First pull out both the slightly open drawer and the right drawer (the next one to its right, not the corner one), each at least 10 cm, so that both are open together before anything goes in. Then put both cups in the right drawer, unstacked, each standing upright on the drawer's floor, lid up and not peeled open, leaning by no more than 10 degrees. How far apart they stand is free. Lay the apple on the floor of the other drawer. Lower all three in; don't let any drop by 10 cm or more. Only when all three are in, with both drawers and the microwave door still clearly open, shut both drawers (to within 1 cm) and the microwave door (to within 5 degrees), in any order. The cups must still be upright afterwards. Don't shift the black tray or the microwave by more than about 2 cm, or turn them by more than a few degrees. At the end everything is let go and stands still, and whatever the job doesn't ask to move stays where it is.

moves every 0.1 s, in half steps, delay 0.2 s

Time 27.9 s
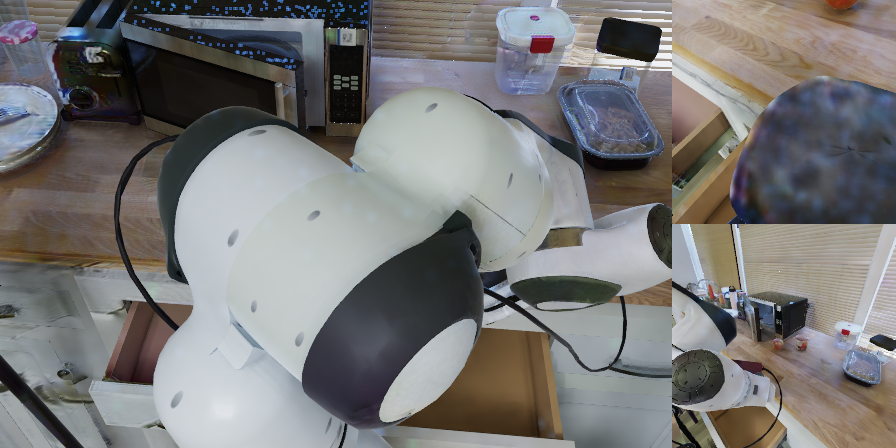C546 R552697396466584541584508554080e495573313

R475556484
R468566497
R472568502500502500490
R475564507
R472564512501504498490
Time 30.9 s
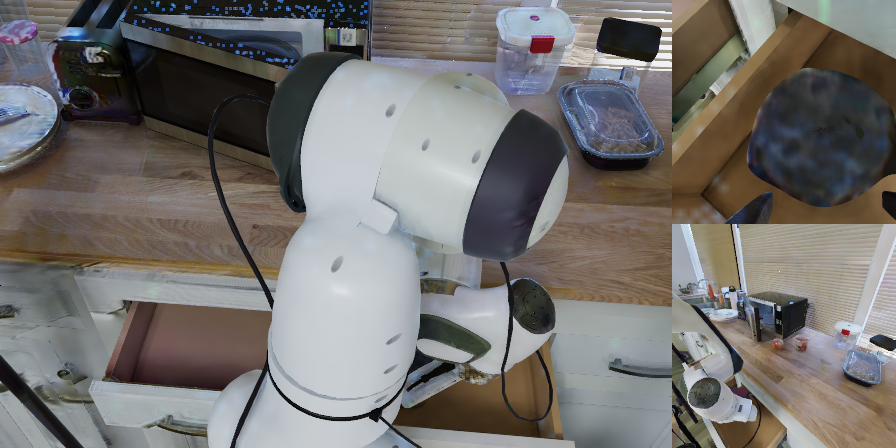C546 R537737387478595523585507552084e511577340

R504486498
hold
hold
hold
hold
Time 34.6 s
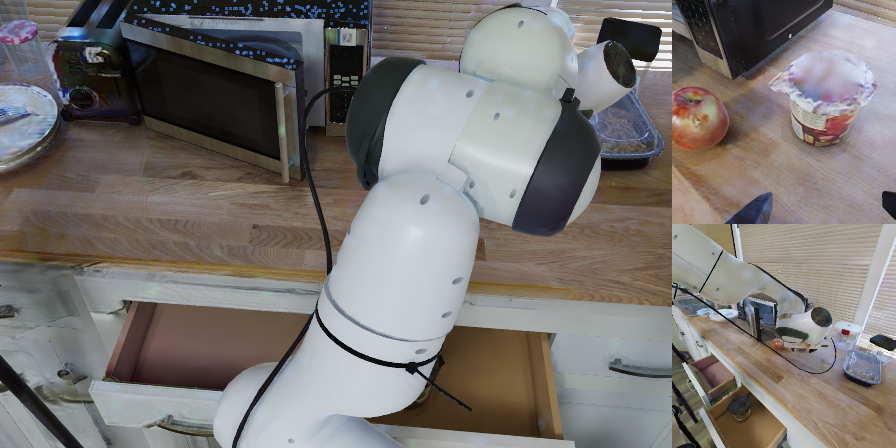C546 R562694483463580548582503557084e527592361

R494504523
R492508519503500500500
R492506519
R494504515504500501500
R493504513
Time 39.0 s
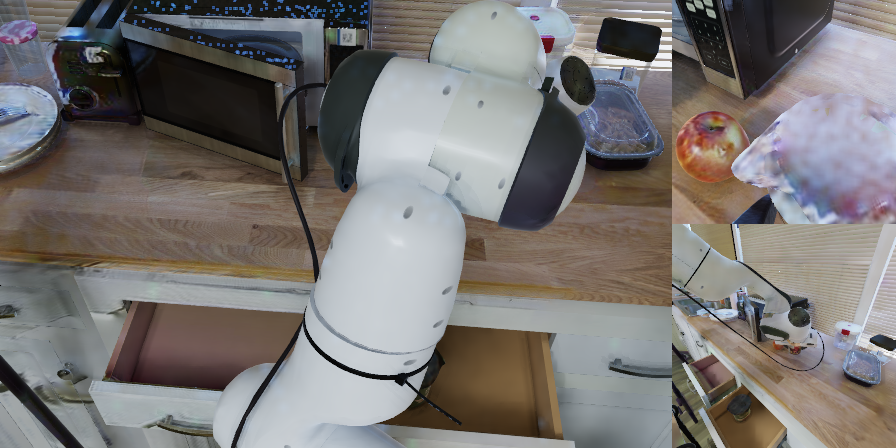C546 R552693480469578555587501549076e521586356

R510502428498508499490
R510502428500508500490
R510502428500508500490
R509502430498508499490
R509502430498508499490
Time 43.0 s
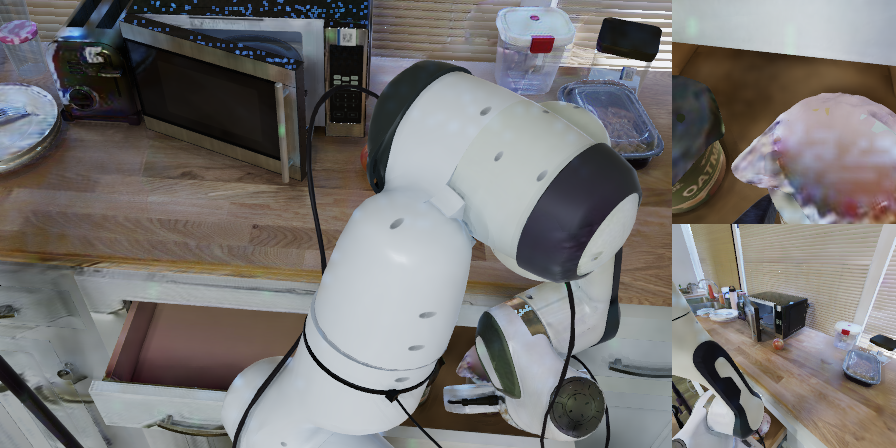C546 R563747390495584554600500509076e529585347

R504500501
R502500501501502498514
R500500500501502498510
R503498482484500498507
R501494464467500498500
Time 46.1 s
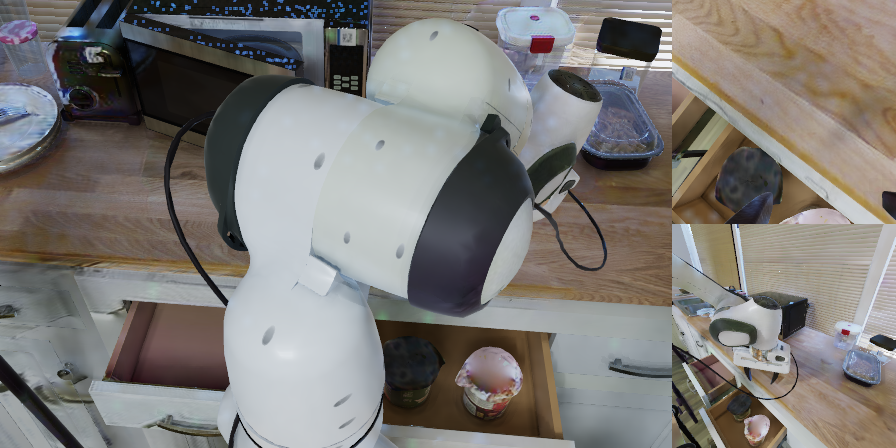C546 R551697416481598504583514553084e503574328

R479484564509492491500
R478484565507490490500
R480484565507490490500
R480484565507492493500
R480486565507492493500
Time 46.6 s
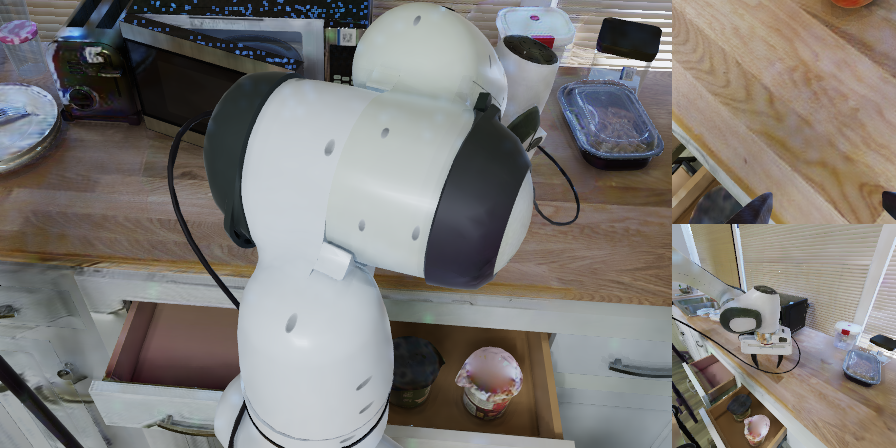C546 R545693433488599510579503561084e503574332

R482486566509490491500
R480486565507490490500
R476484564507492490500
R479482564509492491500
R479484566509490491500
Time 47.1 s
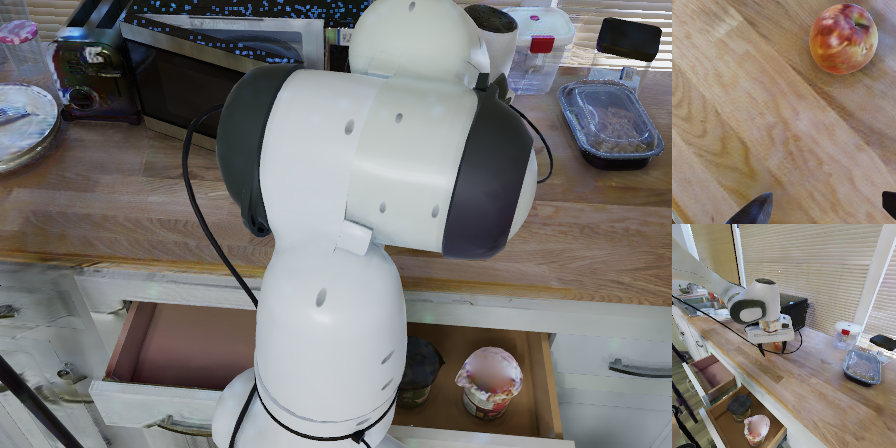C546 R539689450494598516573493568084e505576337

R476490564507490493500
R473490564509492491500
R472492559509492491500
R484494535505494494500
R482500524502496497500
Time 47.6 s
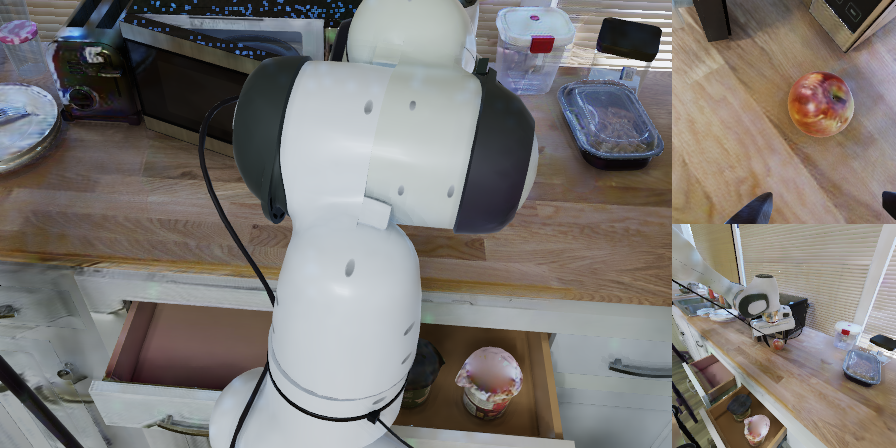C546 R533685467499597524566483573084e507578344

R482504522504496495500
R475506524504496495500
R479506519504496495500
R489502515
R491500513504498498500
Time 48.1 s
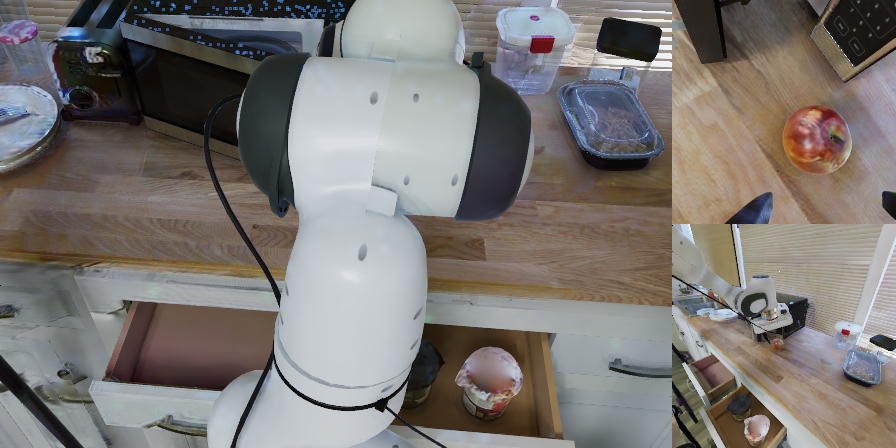C546 R527686473501596527562478575084e507579347

R489500512
R490502510502498497500
R490502510
R491500509
R496500505
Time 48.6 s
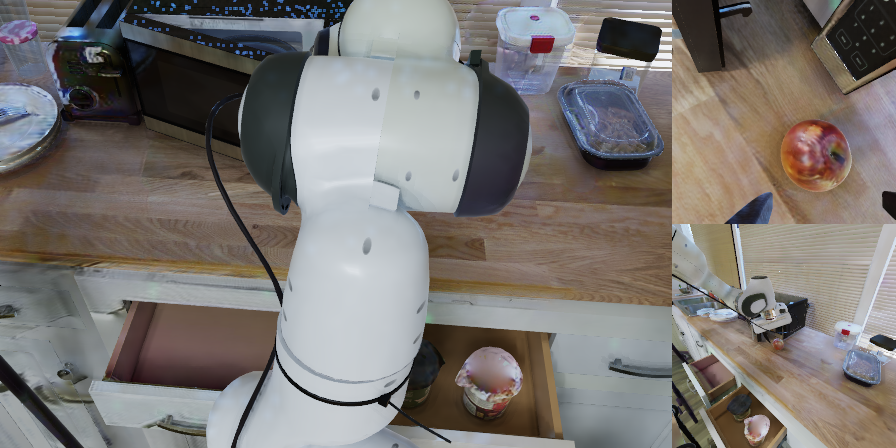C546 R524686476502596529560476576084e507580349

R500500503501498498500
hold
hold
hold
hold
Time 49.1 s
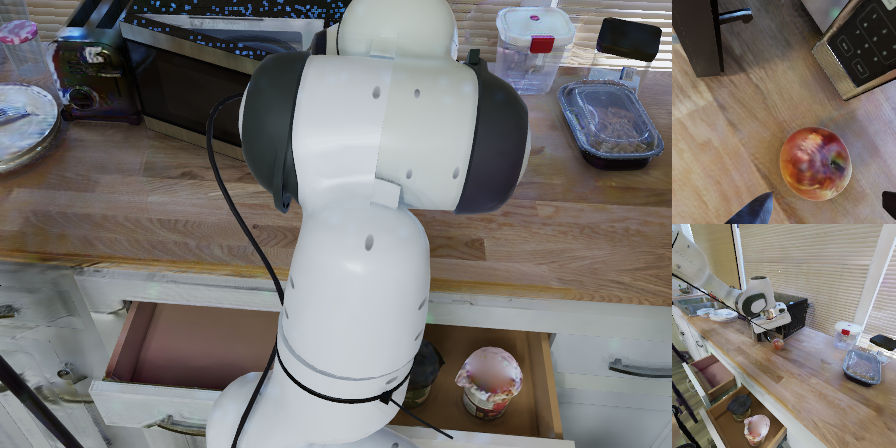C546 R523687477503596529559475577084e508580350

R489522515
R478546526
R480568535
R495570531
R506554522
R502530514
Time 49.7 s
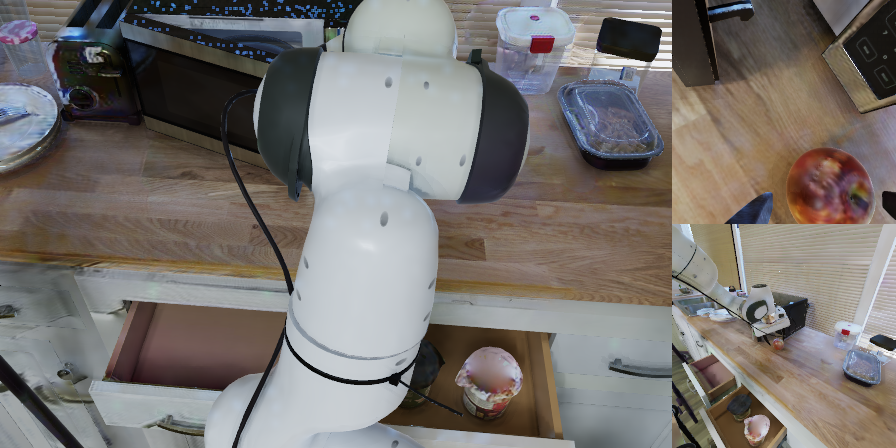C546 R519697482502596529559475577084e510584356

R499512509
hold
hold
R500500500500502500479
R500500500500502500479
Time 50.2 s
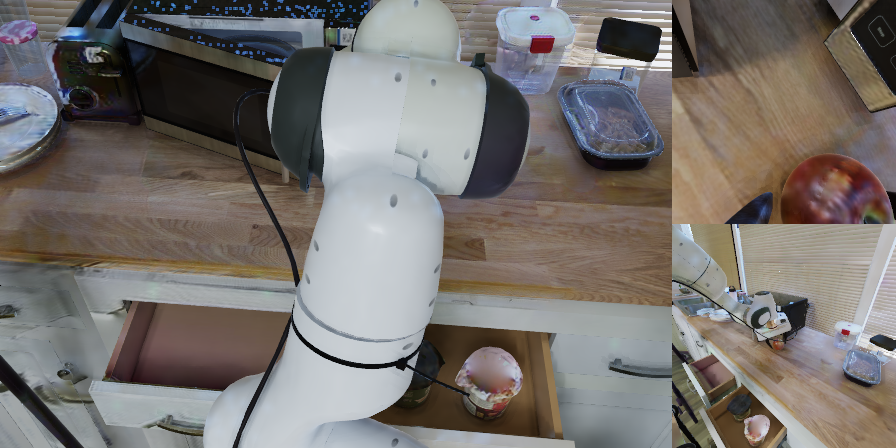C546 R520703484503596529559475577084e512587362

R500498500500500500488
R500498500500500500493
R496464485500500500493
R491430469500500500493
R490430466
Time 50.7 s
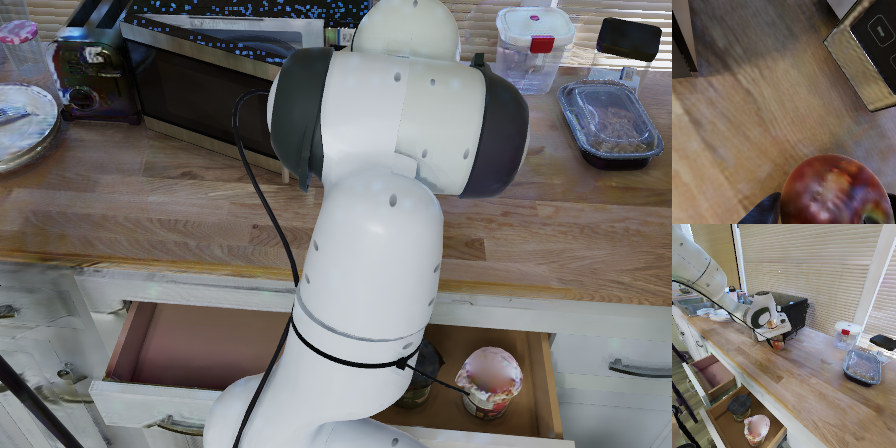C546 R520702484503596529559475576071e511586361

R493460475
hold
R502504504
R498496503
R497496500
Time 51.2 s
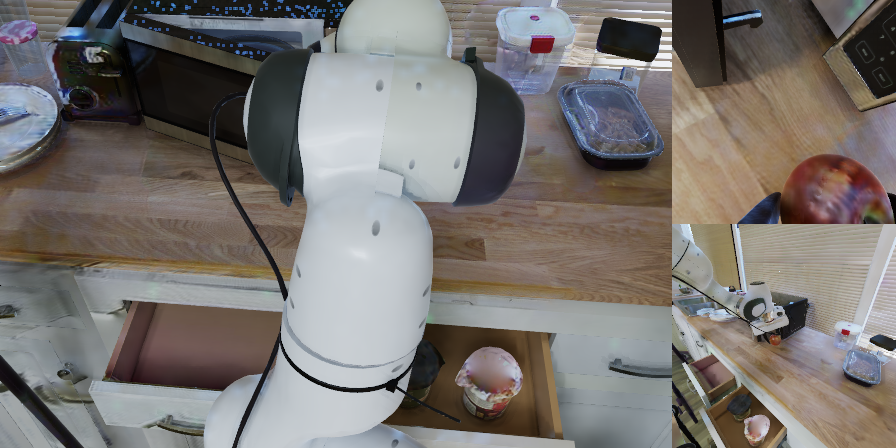C546 R519692479503596529559475576071e508582353

hold
hold
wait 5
R496500472498510499490
R491502444497520498490
R486504423496526495490
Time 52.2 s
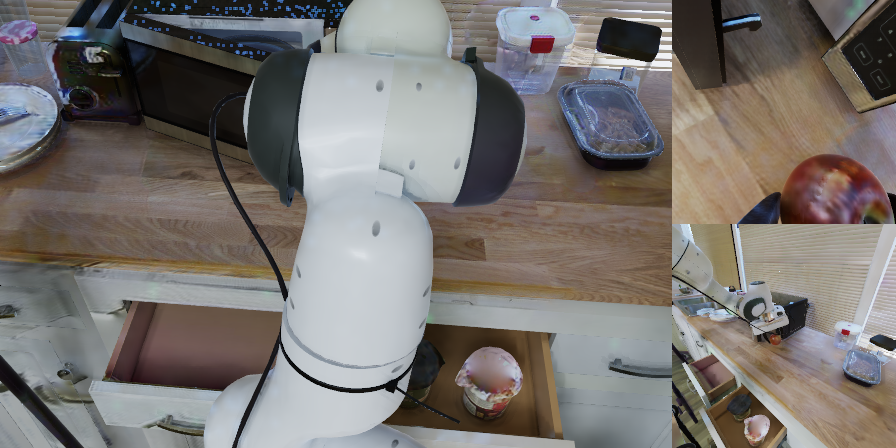C546 R518692479503596529560475576071e507581352

R485502425498526496490
R489504433498524496490
R488504432496524495490
R482504433496526495490
R478504432495526496490
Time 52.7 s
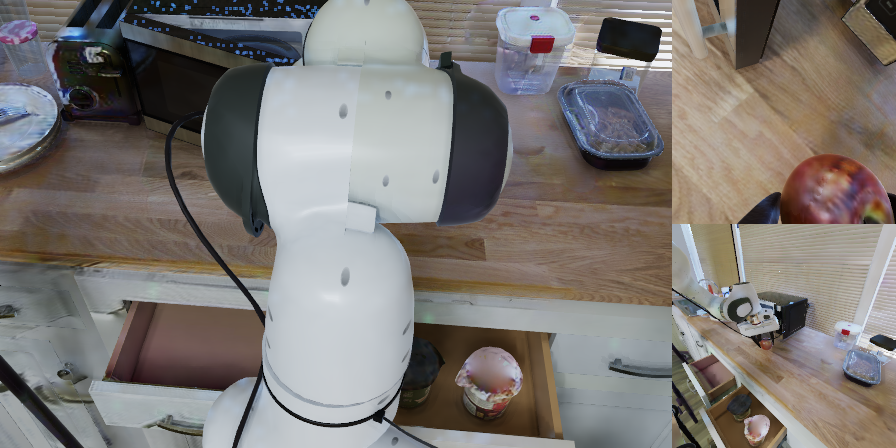C546 R515693461511596524575476562071e501576341

R472502436495526496490
R467502439496526495490
R461502442496526495490
R457502444496526495490
R456502448495526496490
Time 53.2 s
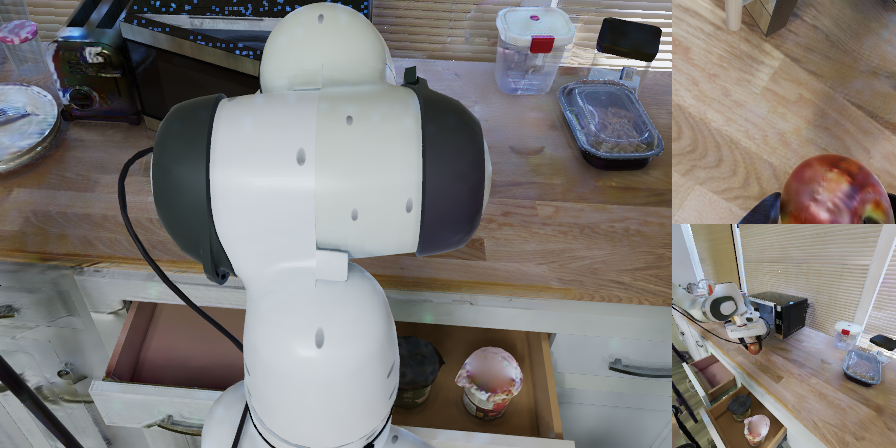C546 R508694444519597517587475543071e495574330

R451502452497524498490
R450502449497524498490
R450502449495526496490
R449502451495526496490
R448502453497524498490
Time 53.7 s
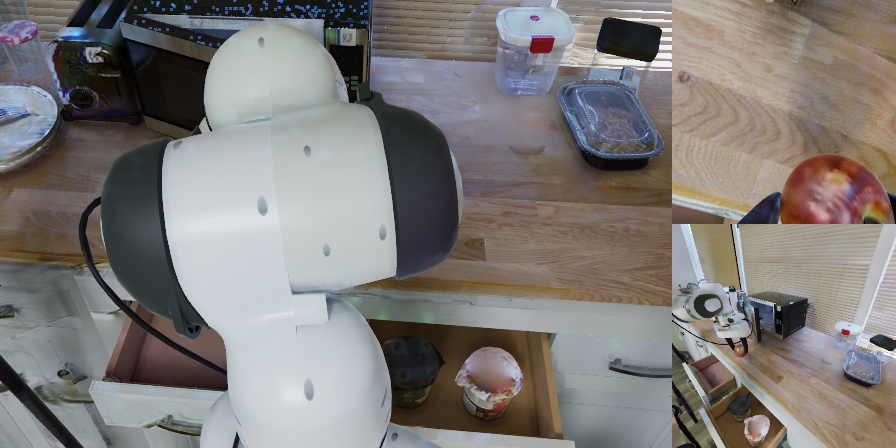C546 R496695430525597508594474523071e490573322

R452502450498524496490
R451504448496524495490
R450506449495520496490
R452510450496518499490
R455510450498518499490
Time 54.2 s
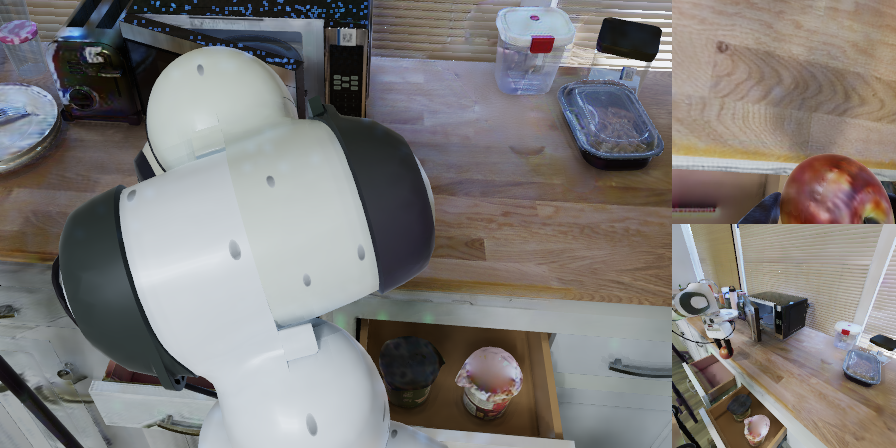C546 R483696417528596499596472503071e486574316

R456518448500512497490
R459524448500506497490
R463530449500506500490
R468542462e506498505
R472556470e507496527
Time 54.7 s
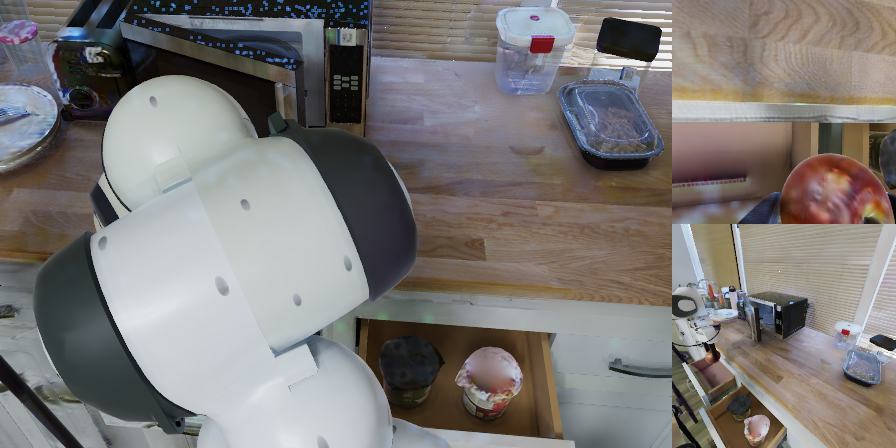C546 R472701404529595494595470493071e484574312

R475564477503500500490
R480568490
R486566499506500499490
R485572504
R488574503
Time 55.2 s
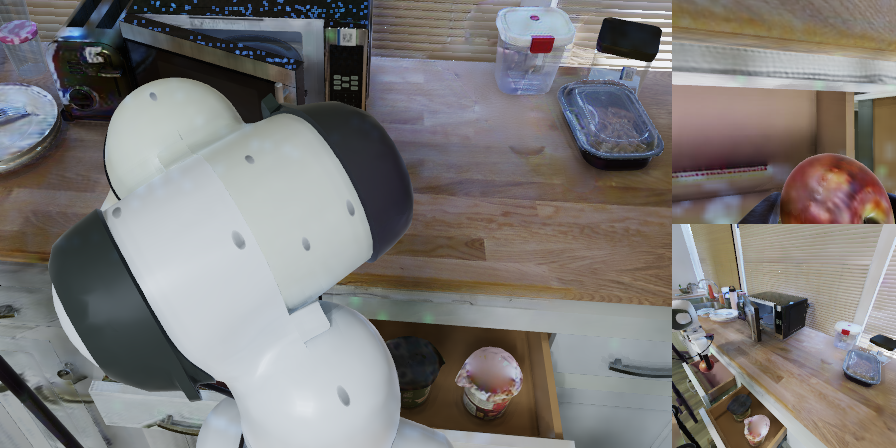C546 R466716397529595495595470491071e485574320

R485572504503500500490
R485570507506500499490
R485570507
R490572507
R490560507
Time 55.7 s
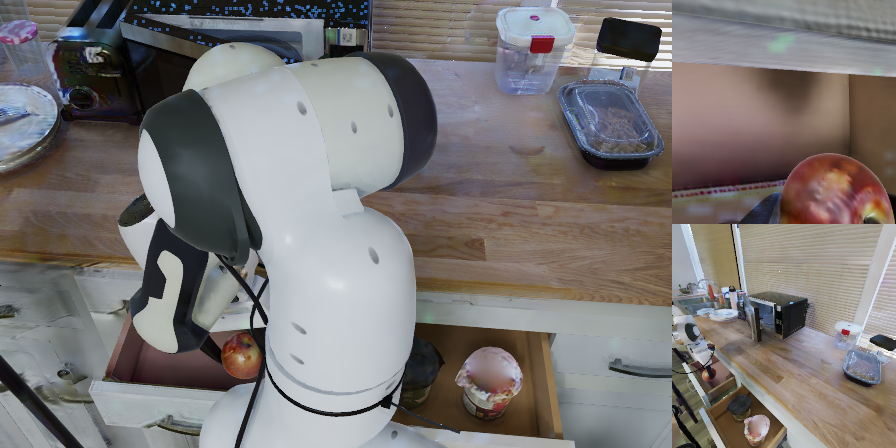C546 R463734396529596497595471491071e491578345

R494552505
R496544505
R499530504
R499518504
R498506506
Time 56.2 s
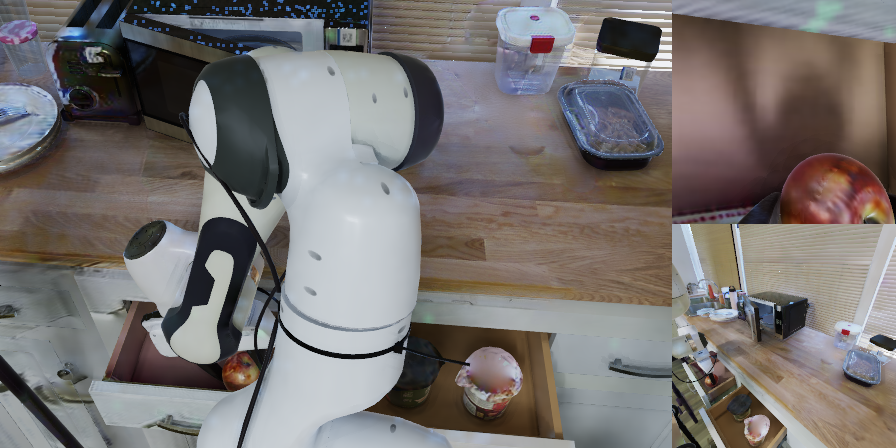C546 R461748396530596498595470491071e495587363

R499510502
R499510502
R499508502
R498502503503500500515
R499502502503500500515
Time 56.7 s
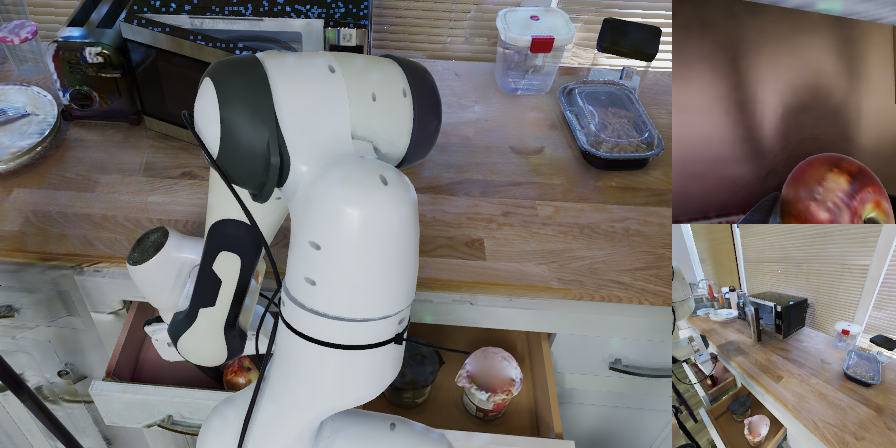C546 R462750396529596498595470490071e496588366

R490460500500500500510
R480418500
R488382489490500500500
R502380470483498500500
R507422473482500502500e462462379
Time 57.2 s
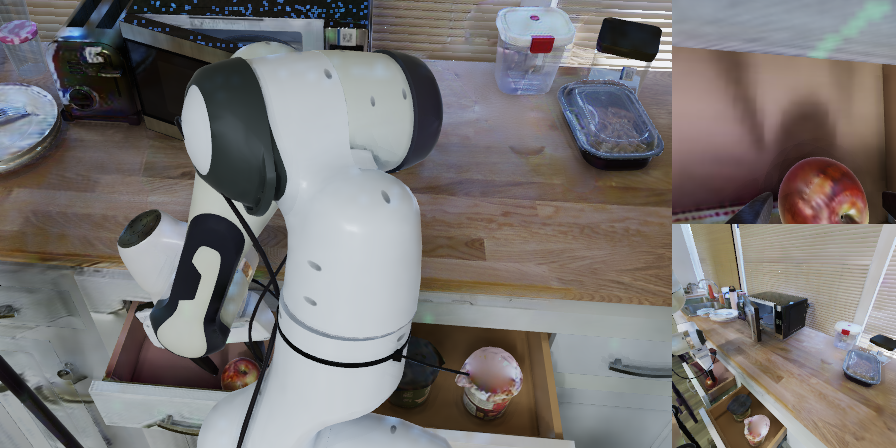C546 R459740397529596498595471490083e494583357

R505450486489500502500e470482422
R495484489
hold
R503504502
hold
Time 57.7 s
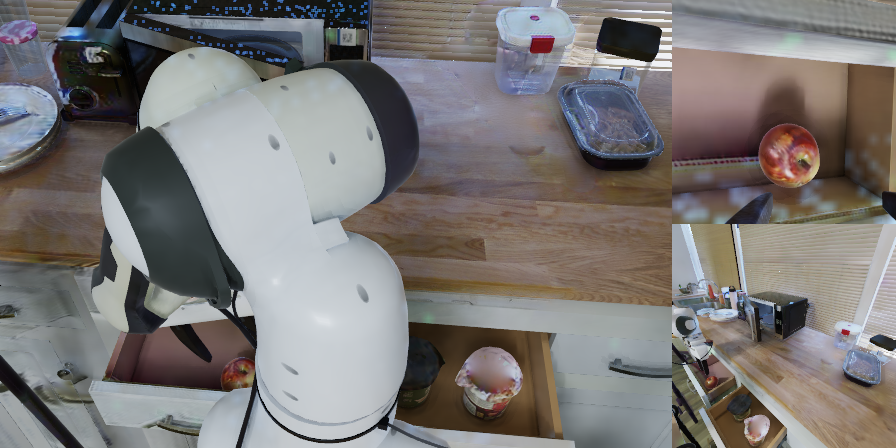C546 R460725393529595489595471493083e487575334

hold
hold
hold
hold
hold
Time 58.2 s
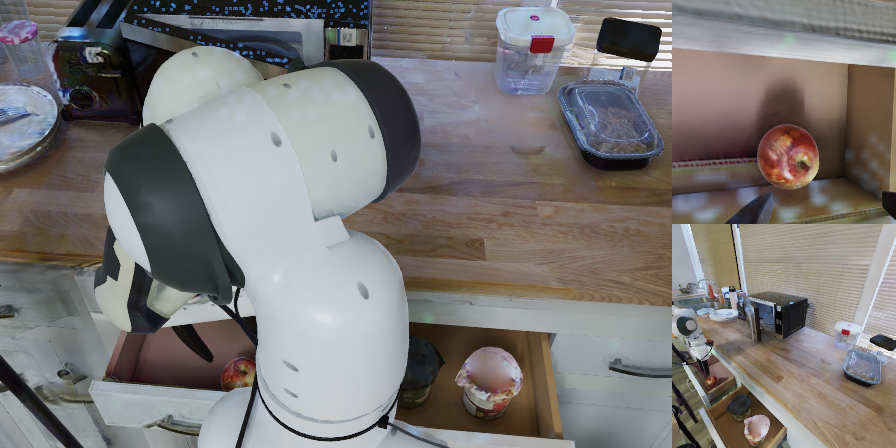C546 R460725393528595488595471494083e487575334

R504500471493500500460
R508500441486500499460
R512500422480500500460
R512496425482500502460
R510498428482500502469
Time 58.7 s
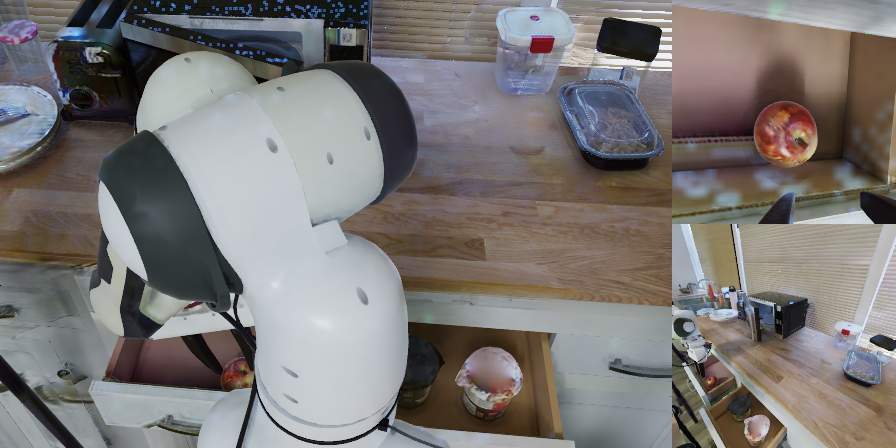C546 R461726386529594482595470496044e487575333

R511514434484500501485
R510528435484500501500
R510538438482500502500
R505552479489500502500
R504562518
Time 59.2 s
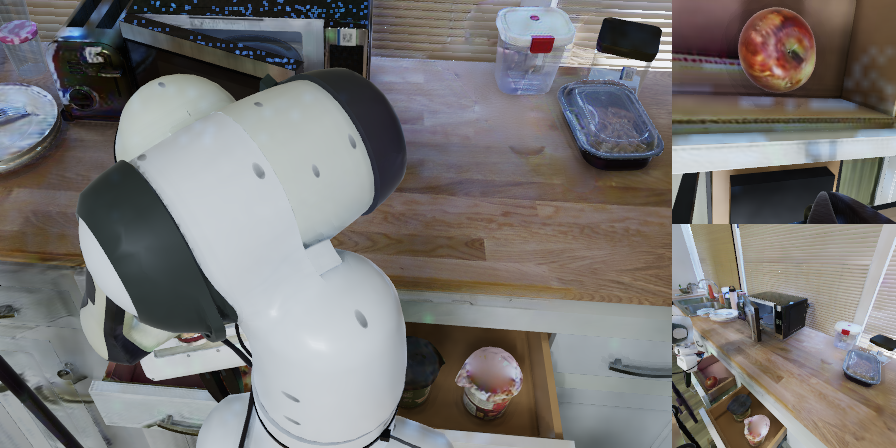C546 R464729368529590467595470501003e486575330

R503550527
R505520521
R502492524506498499500
R502492531510498497500
R505500538511500498500
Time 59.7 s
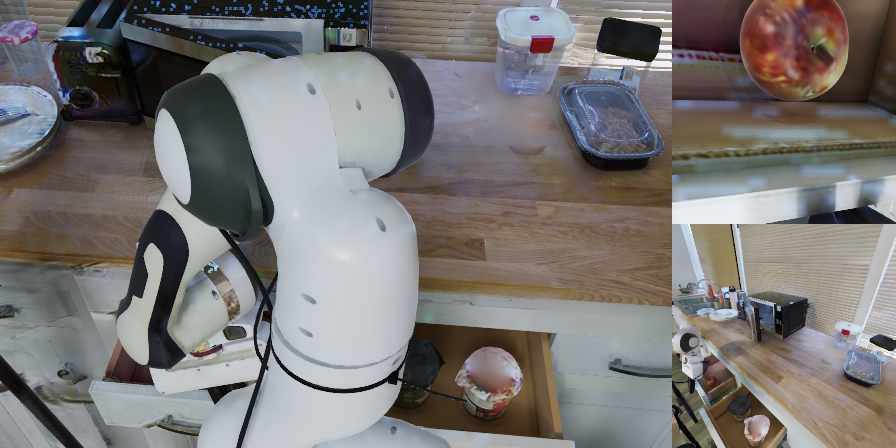C546 R464739370527589464596471501003e492580350

R507502555520500500500
R508500560526500499500
R509500566534500497500
R510498571536500494500
R511498577538500495500
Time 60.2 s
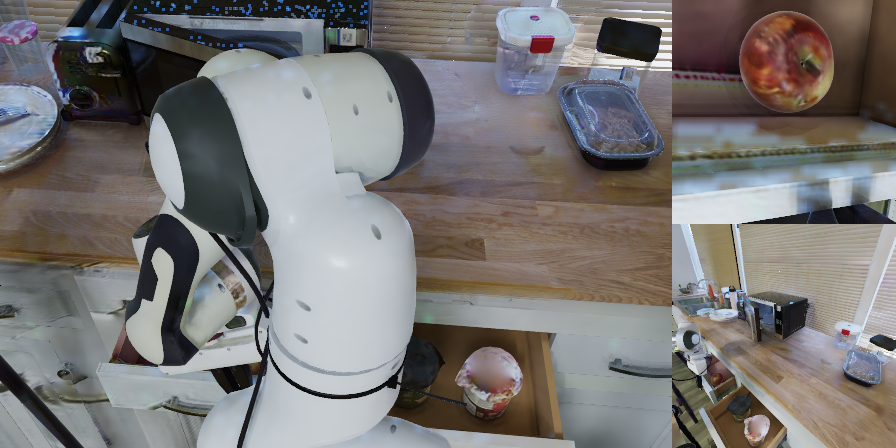C546 R465739381529593479595470497003e491579349

R511498580538500495500
R509500580540500496500
R509500580540498496500
R509500580537498497500
R509498580537500497500
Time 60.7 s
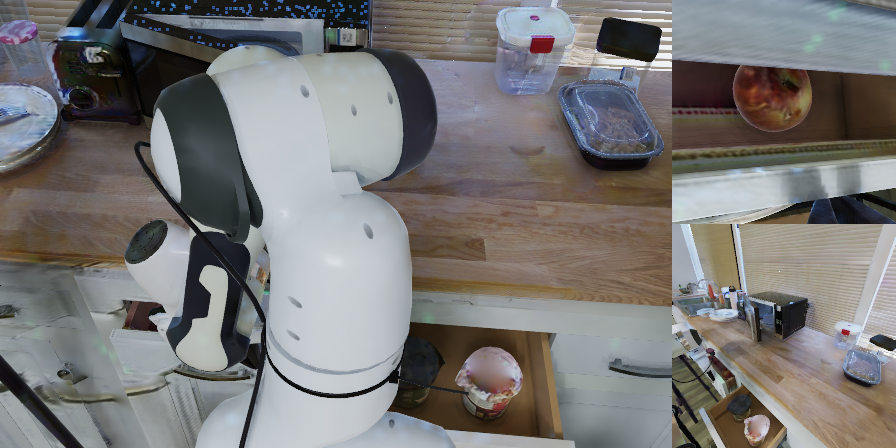C546 R467739399533594510594469486003e492580350

R506498564527500497500
R504498545518500498500
R503498527508500499500
R503496527507500497500
R502496521
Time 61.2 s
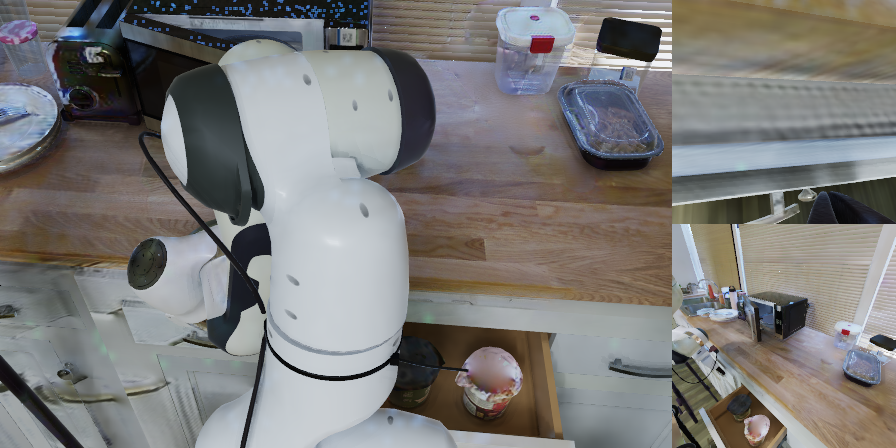C546 R468739413534589531594471480003e492582356

R503496517
R503498507
R503498507
R501468486490500500500
R497438463479500502500
R497444466483500503500
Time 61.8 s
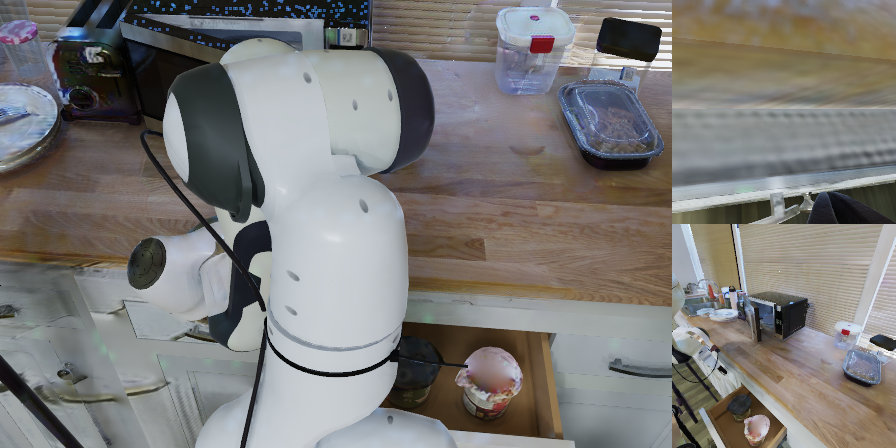C546 R469739416535588532593471479003e492582356

R502476480
R502512494
R502510501
R500496503
R500498497
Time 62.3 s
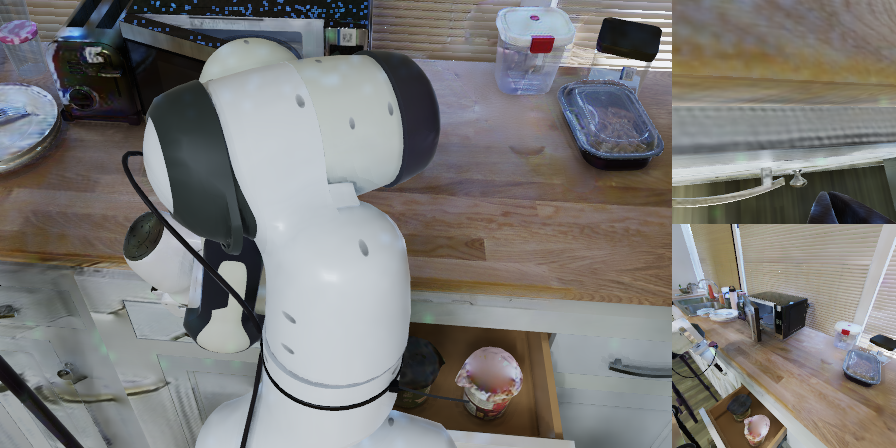C546 R468732411534591524594470482003e491578346

hold
hold
hold
R527494487489500505500
R552486476480500510500
R570478472475498514500
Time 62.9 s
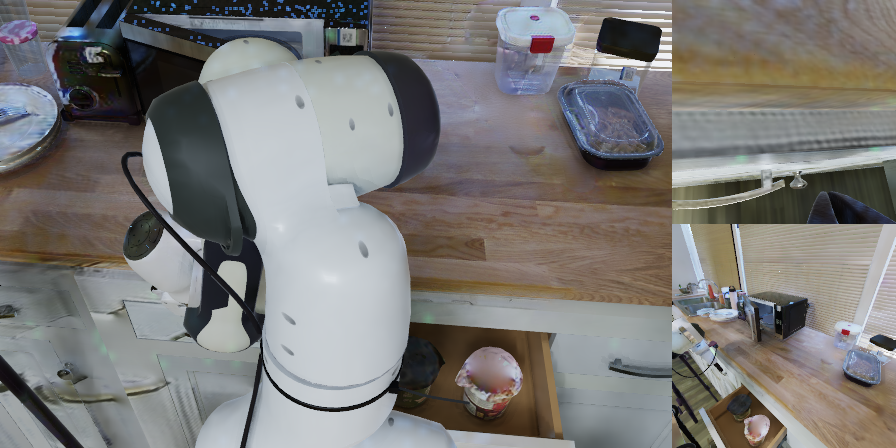C546 R469731411533591524594470482003e491577344

R565478471475498514500
R555484468475498511500
R558484471476498512500
R562484466478500514500
R559484463477500515500
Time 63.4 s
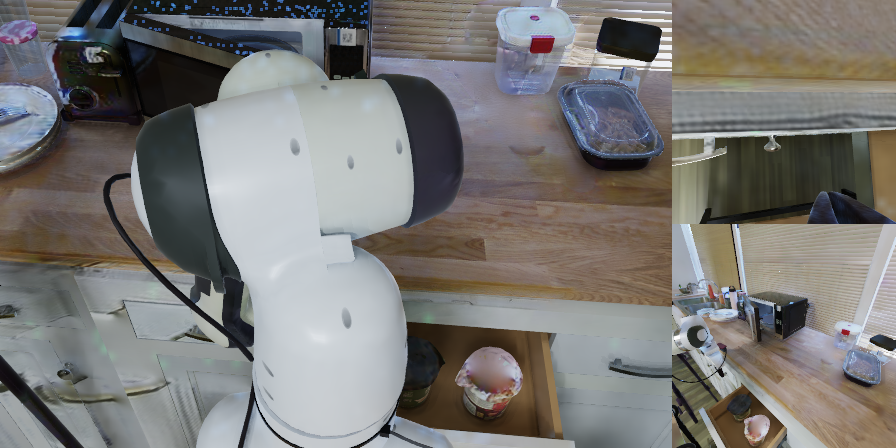C546 R485727404523597504597477488003e493574332

R552488456478500516500
R545492451481502516500
R544496446483502517500
R541496443487502518500
R538498441489504519500
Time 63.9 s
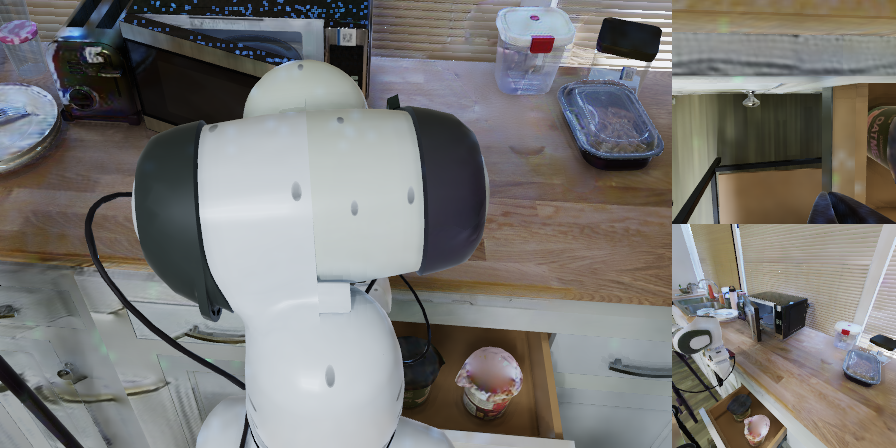C546 R499725393510598485599489490003e495573324

R536500437489504519500
R536500440487504518500
R537500443488504516500
R536500440488504516500
R536502437490504517500
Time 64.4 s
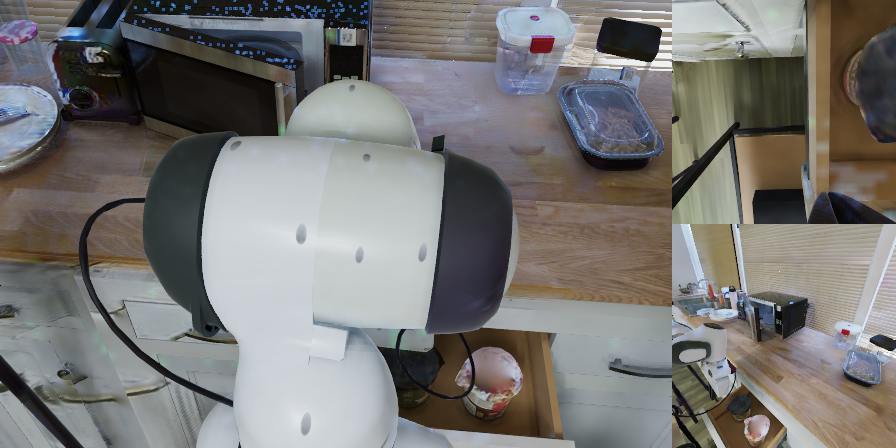C546 R508725377494596474599503487003e498573317

R536500440489504519500
R538500441489504519500
R541502440488504516500
R541504440488504516500
R541504440488502516500
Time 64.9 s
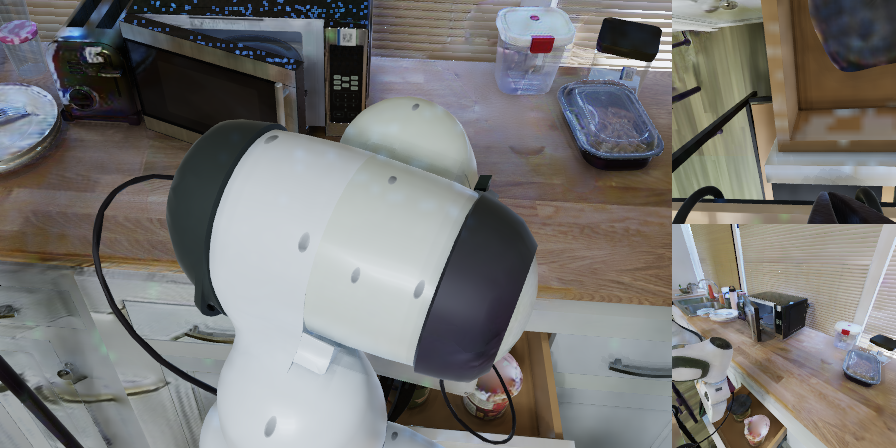C546 R517725362477591465597517481003e501573316

R530530458491502513500
R522556476494502508500
R515574483495500506500
R512554504
R508528520
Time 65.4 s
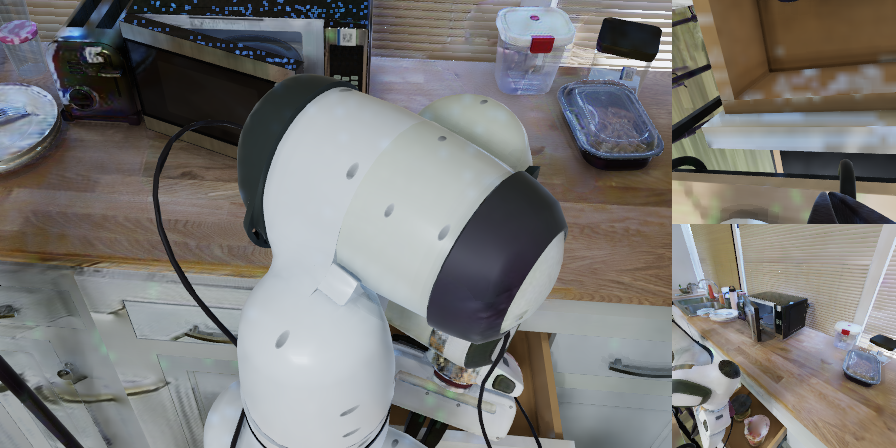C546 R524733350466585459594526477002e508574326

R500510527
R500504527
R504500532506500499500
R505500538510500500500
R506500556521500498500
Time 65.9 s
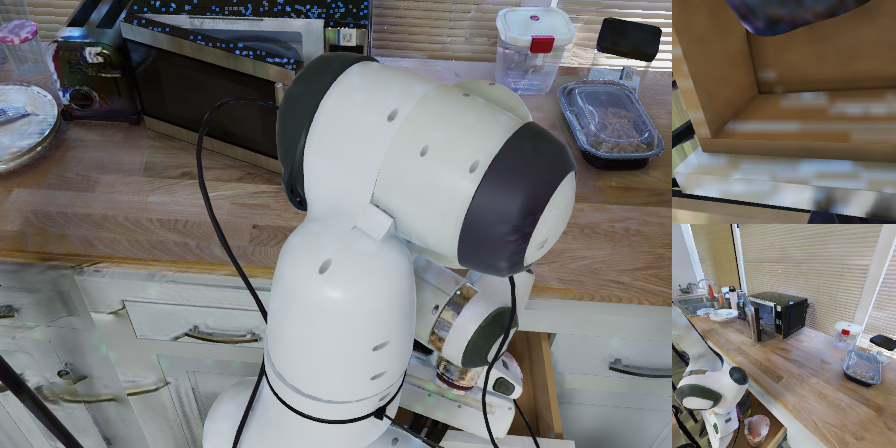C546 R526739355465584459593527477002e513577339

R505500561527500497500
R507500569532500496500
R504500572534500497500
R505502578537500497500
R504500580537500497500
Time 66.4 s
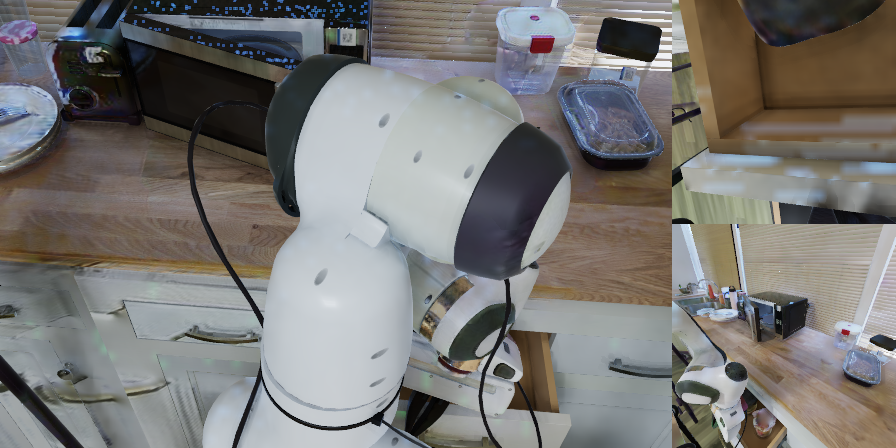C546 R527739368467592477594530483002e511576338

R505500575535500496500
R505500575535500496500
R507502579537500497500
R506502584537500497500
R508500585537500497500
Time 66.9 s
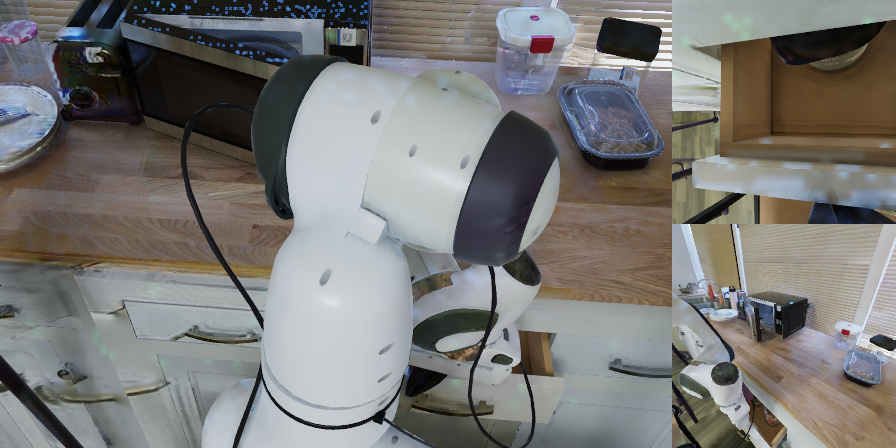C546 R529739386470595507595530492002e510577340

R507500582537500497500
R507500569531500498500
R506500556524500498500
R505498541514500498500
R504498532508500499500
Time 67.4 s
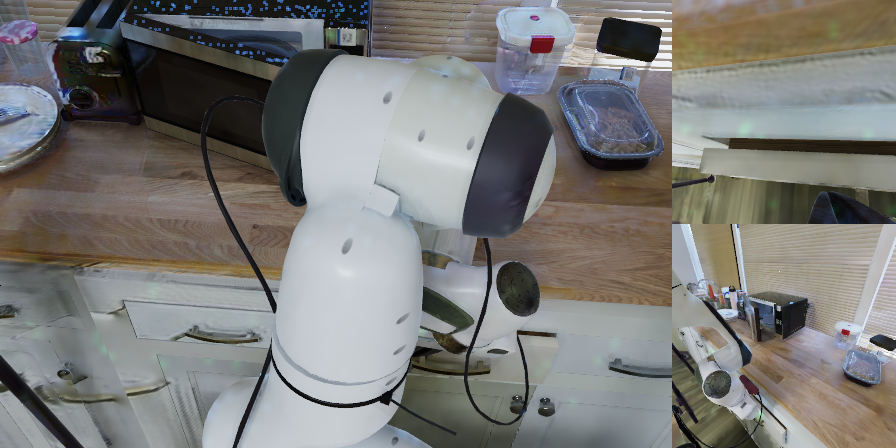C546 R531739404473590534596529501002e511579347

R502498524
R503500520504500501500
R501500513
R501500508
R499470484489500502500
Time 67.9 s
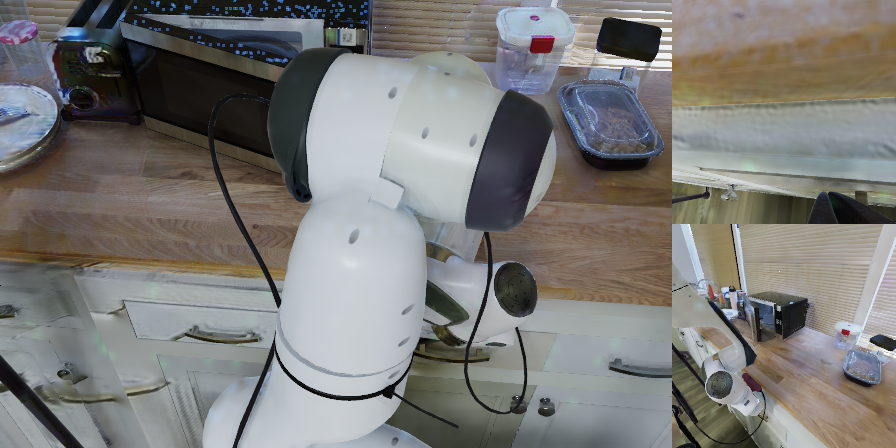C546 R531739410473588539596528502002e512580348

R497440463478500504500
R496446468482498502500
R493476485
R500512500
R505510504
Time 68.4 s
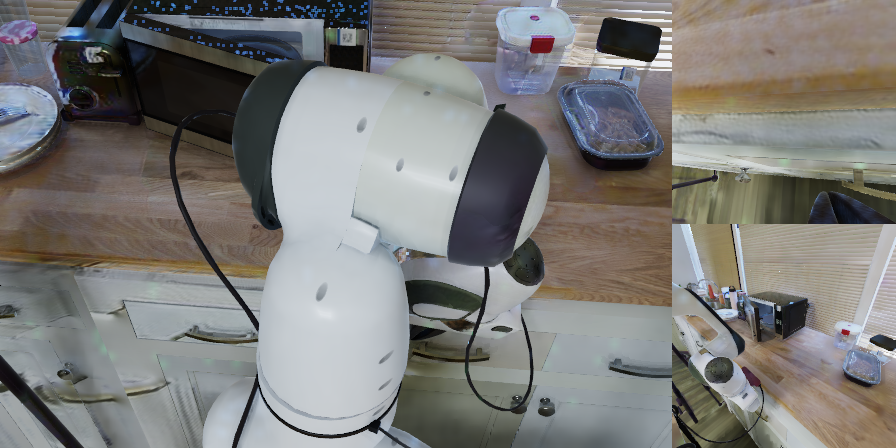C546 R530730405472591531596529500002e507576337

R502498504
hold
hold
hold
hold
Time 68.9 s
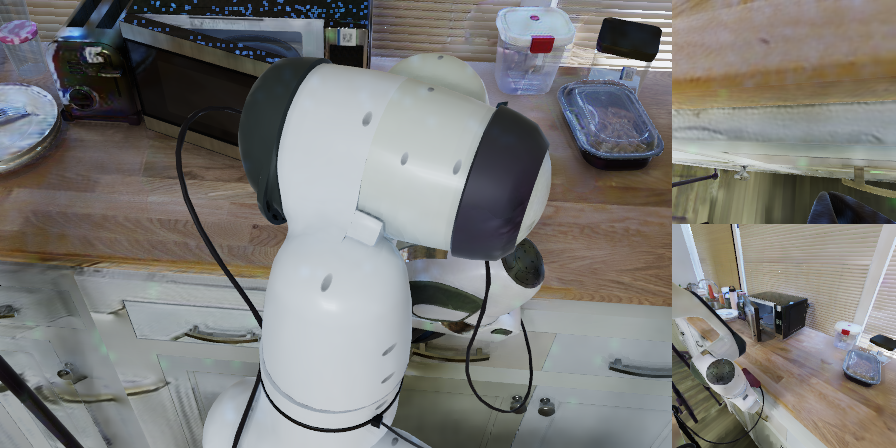C546 R531731405472591530596530500002e507576337

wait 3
R480470503495500496500
R461440506489502495500
R436406506483502490500
R431400500478502489500
R433402504478502489500
R435400515481504489500
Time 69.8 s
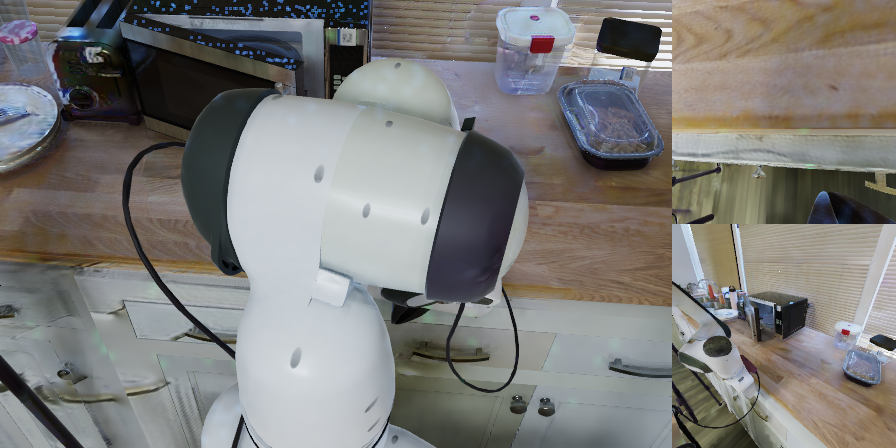C546 R522719407476594524597526497002e499573324

R432410532491504489500
R431422544497504490500
R444446551503502492500
R454460546505502494500
R465472541506502495500
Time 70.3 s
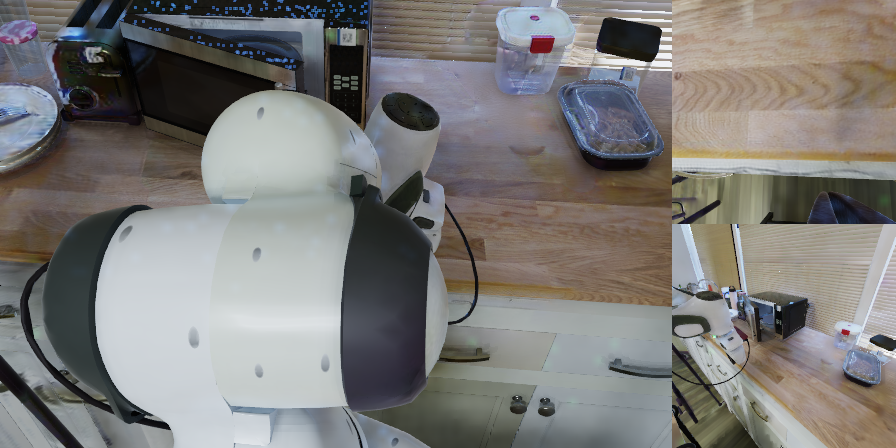C546 R504696415484597516598517493002e486575305

R463472545509502494500
R459468550509502494500
R460470548509502494500
R460470548507502493500
R460470548509504494500
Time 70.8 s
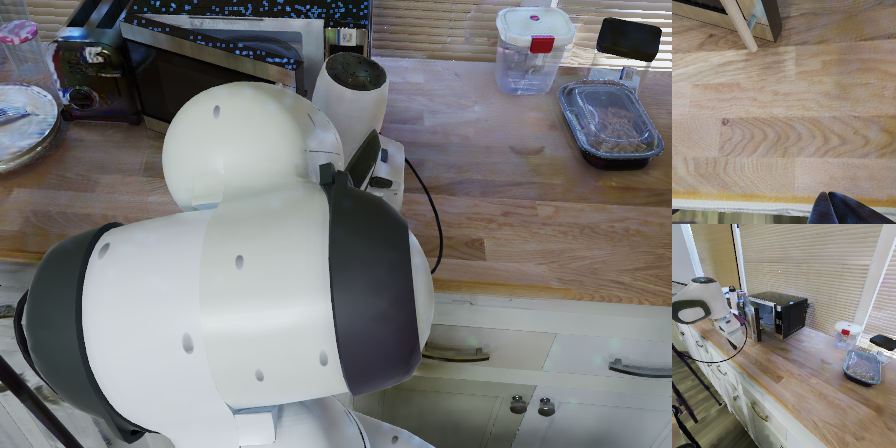C546 R493687427488597523599514493002e484575305

R460470548509504494500
R463470547509502494500
R462470549507502493500
R460470548509502494500
R462470549509502494500
